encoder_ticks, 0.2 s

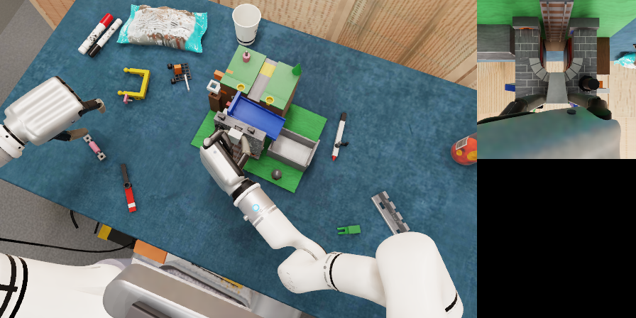R joints 56 -117 0 -66 -89 63 -104, 365 60 120, 93 -3 -36, 3 100 0, 27, tips -4 72 125, -2 123 132, -9 86 77, -27 86 72, -46 90 69. L joints 11 -63 -19 -99 122 67 18, 259 327 185, 34 -16 -93, 84 -39 38, 46, tips -2 63 136, -1 131 143, 10 86 85, 28 87 81, 46 93 78. Camera 132 -46 767, 28 11 -95, 39 -92 0
2681,716,2048,1296,1040,2765,859,27,-4,72,125,-2,123,132,-9,86,77,-27,86,72,-46,90,69,2177,1334,1829,920,3437,2812,2249,46,-2,63,136,-1,131,143,10,86,85,28,87,81,46,93,78

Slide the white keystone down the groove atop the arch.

2680,712,2046,1304,1036,2768,864,0,-4,72,125,-2,123,132,-9,86,77,-27,86,72,-46,90,69,2177,1334,1829,920,3437,2812,2249,55,-2,63,135,-1,130,143,10,86,85,28,87,81,46,93,78
